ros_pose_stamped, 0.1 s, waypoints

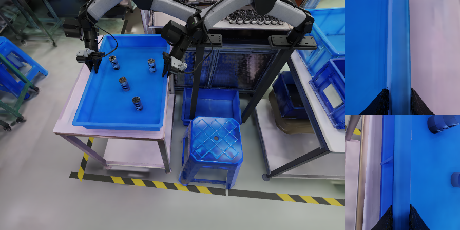R -224 386 -22, -47 47 -75, -5 83 55, 15. L -207 739 -29, -60 5 -80, -2 100 8, 21. Camera -795 282 607, 50 7 -87, 8 -100 -3
right_pose: {position: {x: -0.2237, y: 0.3858, z: -0.0220}, orientation: {x: 0.092, y: -0.931, z: -0.275, w: 0.223}}
right_gripper: {position: 0.0146}
left_pose: {position: {x: -0.2070, y: 0.7391, z: -0.0290}, orientation: {x: 0.022, y: -0.948, z: -0.036, w: 0.314}}
left_gripper: {position: 0.0213}

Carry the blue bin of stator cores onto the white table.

right_pose: {position: {x: -0.2469, y: 0.3738, z: -0.0421}, orientation: {x: 0.102, y: -0.923, z: -0.251, w: 0.275}}
right_gripper: {position: 0.0000}
left_pose: {position: {x: -0.2173, y: 0.7360, z: -0.0315}, orientation: {x: 0.039, y: -0.919, z: -0.019, w: 0.393}}
left_gripper: {position: 0.0000}
